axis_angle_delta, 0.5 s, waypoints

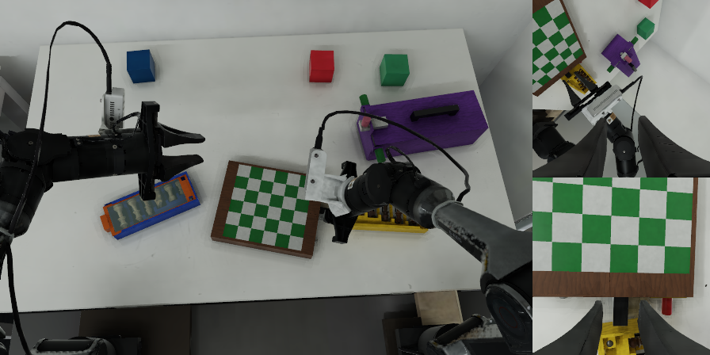R 250 -122 50, 15 29 -95, 97 -22 8, 29. L 290 102 247, 27 -84 -47, 68 -18 71, 25. Camera 0 -1 853, 37 -1 -93, -3 -100 0

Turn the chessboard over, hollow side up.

right gripper: 2.8
left position: 0.2 -1.4 2.0; rotation: -0.80 0.60 0.01 9.0; gripper: 2.6
